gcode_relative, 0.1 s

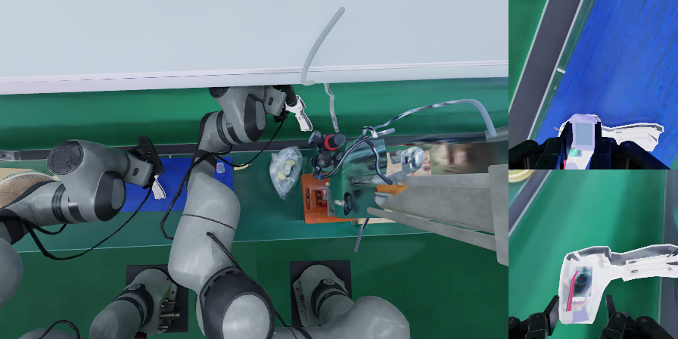R 657 -189 78, 16 -56 -81, -96 -28 1, 53. L 428 298 59, -1 0 -100, -91 -42 1, 27. Camera 370 -65 797, 8 -1 -100, -2 -100 1

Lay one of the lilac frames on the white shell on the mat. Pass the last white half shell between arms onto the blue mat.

T1 G91 G1 X-14.6 Y22.3 Z8.1 A-0.6 B-0.1 C6.2 S12.1
T2 G91 G1 X-1.0 Y9.1 Z-6.2 A0.0 B0.2 C-0.6 S0.0
